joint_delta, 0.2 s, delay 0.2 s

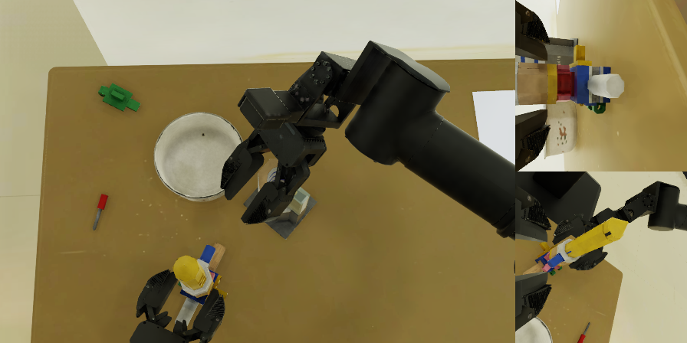R joints -57 -35 65 -91 -23 23 82, 363 -9 232, -49 60 -63, 86 46 -23, 36. L joints -13 58 -86 -116 -144 11 -43, 270 76 78, 75 -45 -48, 51 86 0, 59. Camera 154 -16 1156, 27 -3 -96, -10 -100 0

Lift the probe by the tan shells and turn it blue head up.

R547462482471528358455527 L531576481455470543490501
